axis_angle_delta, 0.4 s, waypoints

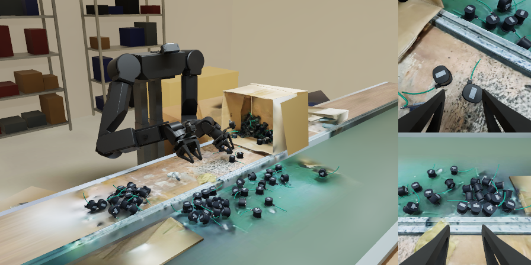R 466 -165 126, 85 0 -53, 0 -100 1, 42. L 382 136 57, 58 40 -71, 55 -83 -1, 48. Camera 1408 -997 700, -70 63 -34, 67 74 0

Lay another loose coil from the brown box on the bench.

right position: 0.0 0.0 0.0; gripper: 4.2
left position: -3.2 15.6 3.1; rotation: 0.09 -0.10 0.99 22.4; gripper: 5.0
